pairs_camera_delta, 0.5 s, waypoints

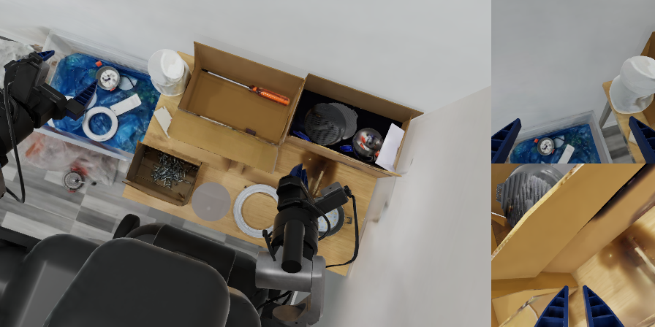R 122 17 1065, 17 -63 76, 48 73 49, 14. L -350 -186 954, 44 -64 63, 83 55 -3, 102. Camera 1199, 1 -7 -100

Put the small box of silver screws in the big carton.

R: position x=+48 y=+130 z=+64 rotation rx=-12.5 ry=+26.7 rz=-15.2 grip=-1
